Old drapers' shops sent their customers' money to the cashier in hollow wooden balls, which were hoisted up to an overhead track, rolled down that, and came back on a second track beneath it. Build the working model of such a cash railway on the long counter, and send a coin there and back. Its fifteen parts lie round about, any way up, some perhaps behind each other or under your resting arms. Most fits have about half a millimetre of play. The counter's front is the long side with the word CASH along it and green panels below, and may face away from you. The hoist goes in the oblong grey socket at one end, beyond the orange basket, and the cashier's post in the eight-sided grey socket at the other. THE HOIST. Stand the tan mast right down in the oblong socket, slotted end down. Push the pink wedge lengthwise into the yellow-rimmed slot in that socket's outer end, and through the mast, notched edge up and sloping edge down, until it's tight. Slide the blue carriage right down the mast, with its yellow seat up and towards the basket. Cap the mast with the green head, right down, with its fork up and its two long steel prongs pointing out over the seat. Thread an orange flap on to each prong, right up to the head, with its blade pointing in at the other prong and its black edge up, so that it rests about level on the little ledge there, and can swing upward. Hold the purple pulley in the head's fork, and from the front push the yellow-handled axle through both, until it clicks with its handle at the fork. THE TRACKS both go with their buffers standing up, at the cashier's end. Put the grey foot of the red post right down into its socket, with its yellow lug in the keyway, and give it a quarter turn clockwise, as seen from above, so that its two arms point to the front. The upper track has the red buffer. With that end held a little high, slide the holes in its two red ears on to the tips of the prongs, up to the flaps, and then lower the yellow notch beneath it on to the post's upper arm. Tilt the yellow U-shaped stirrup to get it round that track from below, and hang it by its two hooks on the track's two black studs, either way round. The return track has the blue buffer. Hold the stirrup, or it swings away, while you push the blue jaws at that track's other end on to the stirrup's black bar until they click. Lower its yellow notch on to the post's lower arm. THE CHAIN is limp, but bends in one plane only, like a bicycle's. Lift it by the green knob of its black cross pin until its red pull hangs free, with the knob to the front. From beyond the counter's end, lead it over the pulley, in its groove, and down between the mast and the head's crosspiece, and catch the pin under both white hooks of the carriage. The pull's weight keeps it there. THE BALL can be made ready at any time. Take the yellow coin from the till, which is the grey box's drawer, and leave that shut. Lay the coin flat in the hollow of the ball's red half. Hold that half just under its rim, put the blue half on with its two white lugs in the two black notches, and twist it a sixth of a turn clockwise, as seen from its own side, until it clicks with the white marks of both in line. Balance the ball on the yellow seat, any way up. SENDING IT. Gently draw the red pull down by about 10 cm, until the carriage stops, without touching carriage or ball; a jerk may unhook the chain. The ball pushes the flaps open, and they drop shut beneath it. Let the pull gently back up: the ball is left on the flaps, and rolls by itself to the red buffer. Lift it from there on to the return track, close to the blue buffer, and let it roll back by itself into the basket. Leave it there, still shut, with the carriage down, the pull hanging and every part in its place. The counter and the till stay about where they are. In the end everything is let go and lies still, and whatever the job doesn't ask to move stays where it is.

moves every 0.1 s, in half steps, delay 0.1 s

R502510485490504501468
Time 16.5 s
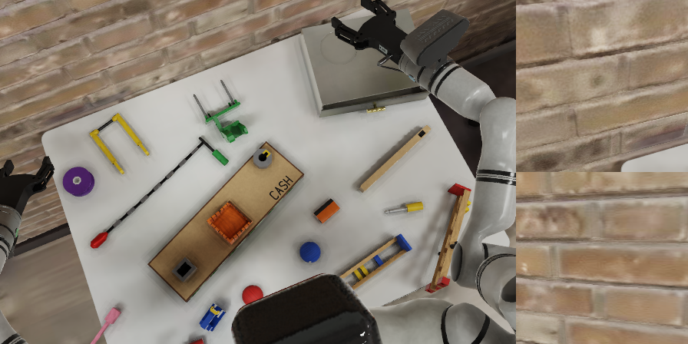C574 R540691378440530574578500563062e583678264 L394718314490558581599501511062e442676213

R505518470482506503468
R506538445466512505478
R511550427452518505494e518504469
R511556419447522505500e523502472
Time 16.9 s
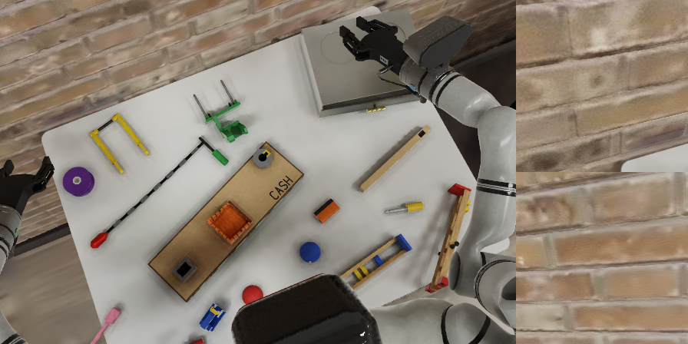C574 R541696370444542572582516555031e582679261 L394718314490558581599501511062e442676213

R521554421450526501500
R518554419448528500500
R511554415447532502500e499500502
R511554412448538500500e498500506
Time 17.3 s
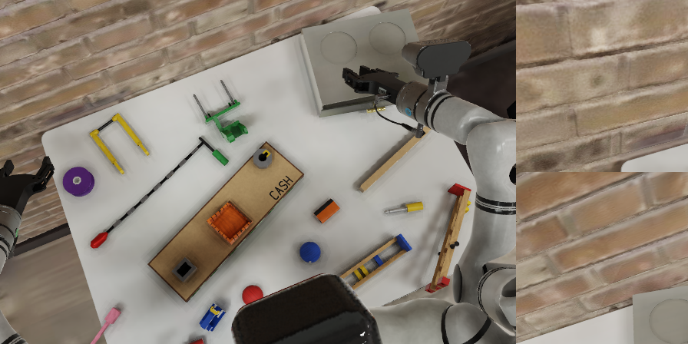C574 R544707353456566561590536526031e583679258 L394718314490558581599501511062e442676213

R519558410448540496500
R517558406448544493500
R509556404448548493500
R507554403453552492500e473500513
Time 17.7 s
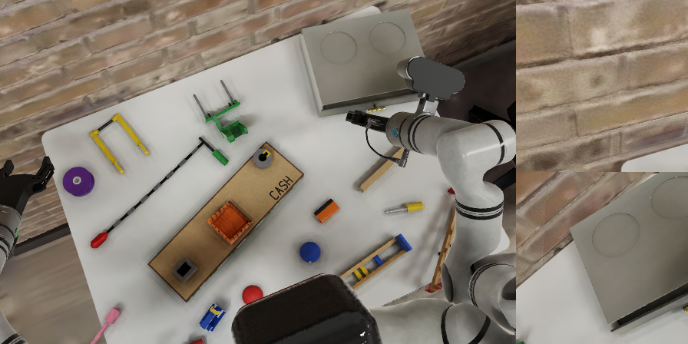C574 R548719334475587542592536481031e579680260 L394718314490558581599501511062e442676213

R510554402455554488500e479500510
R517554406460550482500
R513554409464550482500
R504538429475534487500e497500501
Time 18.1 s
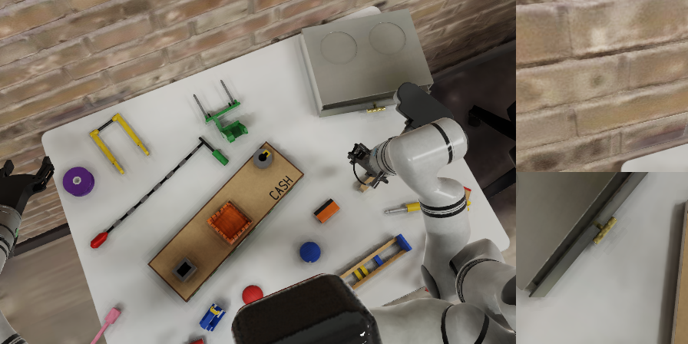C574 R551730314496598518577515438031e573680262 L394718314490558581599501511062e442676213

R508526453485520490500
R506512480493510496500
R501504491
hold
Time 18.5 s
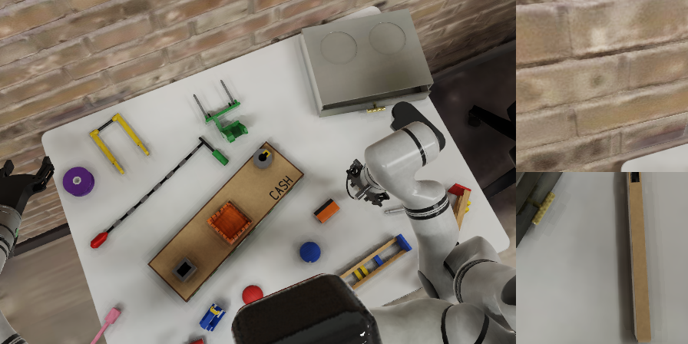C574 R552735306503600509568504427031e572680262 L394718314490558581599501511062e442676213

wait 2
R510504511504500493500
R519508522508500484500
R530510531511500479500
R531510536514500478500
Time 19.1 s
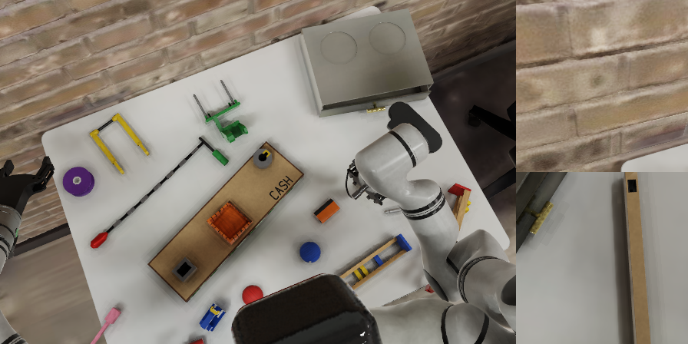C574 R554736308510599512568502426031e574679264 L394718314490558581599501511062e442676213

R525518528510500485500
R516524520504498493500
R511528509e529492514
R510530506e534490517
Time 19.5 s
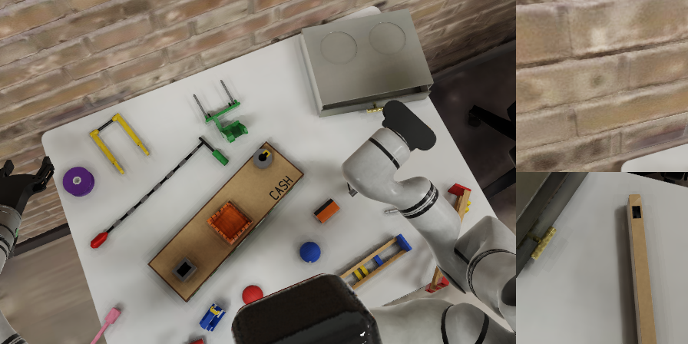C574 R558740313519597517567500426031e579678267 L394718314490558581599501511062e442676213

R512526507
R508522505
R503516502
R503510502e524486522
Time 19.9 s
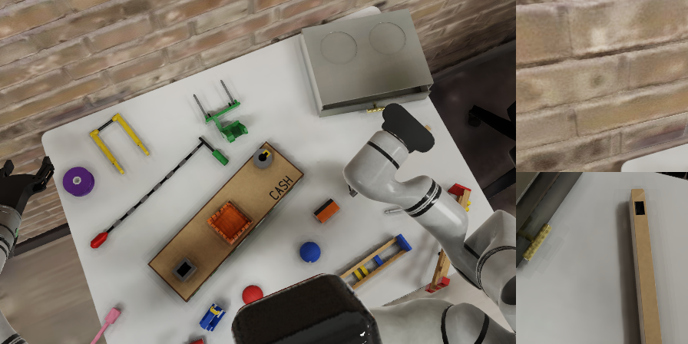C574 R559745314519597517568500426031e583677269 L394718314490558581599501511062e442676213

R502506501500500500469e523486524
R506500506501498498469
R501500503501498498481
R499500502500498500487
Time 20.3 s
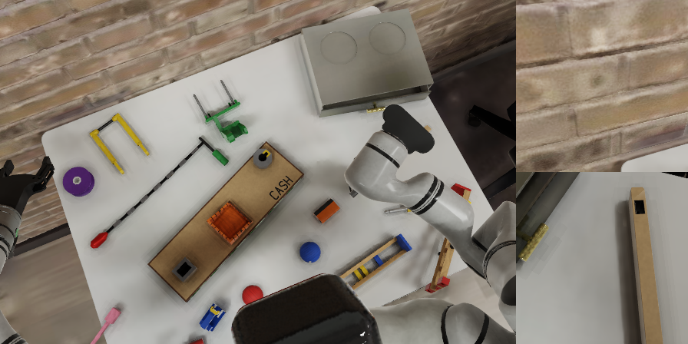C574 R559746314519597517568500426014e586675271 L394718314490558581599501511062e442676213

R500500500500500500487
R502500501500500500487
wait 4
R500484500
R500468500
R491456499499500502490
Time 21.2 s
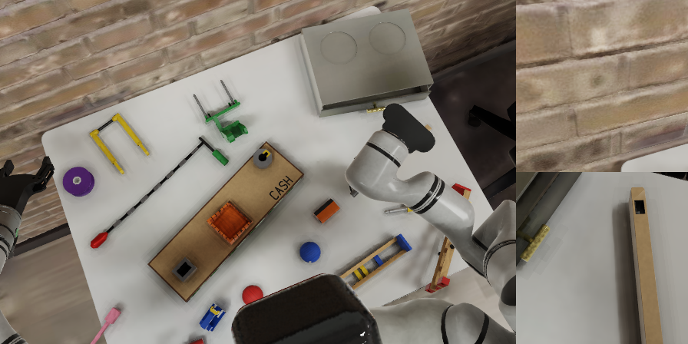C574 R559744314519597517568500427014e586674272 L394718314490558581599501511062e442676213

R484450495496498502490e507476545
R456442487490494512490e501470555
R439436480485488516490
R416432468478486524490
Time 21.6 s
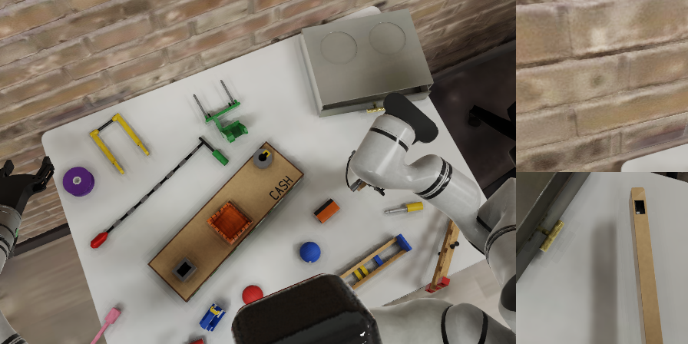C574 R553733311513598512569500428014e585671280 L394718314490558581599501511062e442676213

R401430458472482532490
R393434451470482536490e478472543
R392436446469482537490e482470540
R394436447468482539490
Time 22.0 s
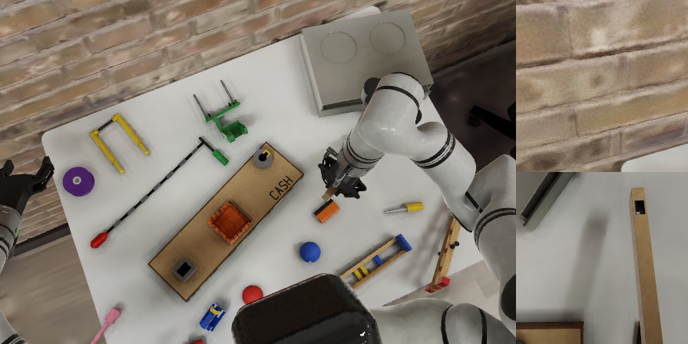C574 R533720302490599492577503436014e579667287 L394718314490558581599501511062e442676213

R392440443468484539490
R389440437468486539490
R387440435466488538490e480488513
R390438438465492537490e486486515
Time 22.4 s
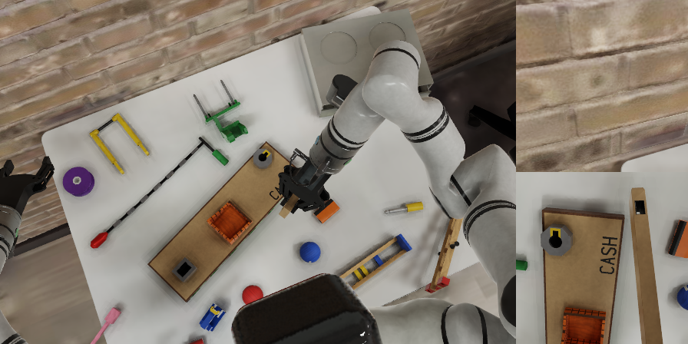C574 R511707290465588467581511443014e572664291 L394718314490558581599501511062e442676213

R395434445466496535490
R395428445464500534490
R393424444460502534490
R400428449456504529490e464500494
